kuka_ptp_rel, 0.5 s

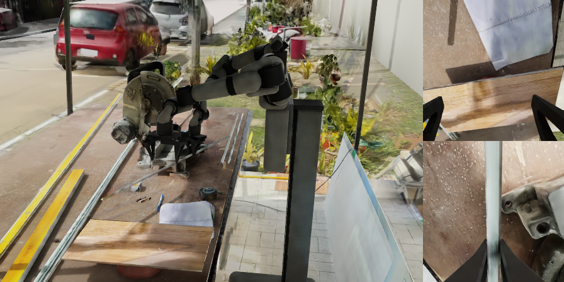R joints -69 32 -86 -103 71 57 4, 358 -37 115, 7 15 -99, 90 -43 0, 12. L joints -70 90 -67 -104 -5 -3 -74, 370 423 276, 2 9 -100, -99 15 -1, 89. Camera 12 1789 853, 13 -93 -34, -99 -14 0

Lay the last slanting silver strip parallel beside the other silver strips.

R: PTP_REL {A1 -5.28, A2 13.78, A3 -8.48, A4 -9.60, A5 -13.15, A6 -6.56, A7 -11.19}
R: GRIP(0.0)
L: GRIP(89.6)
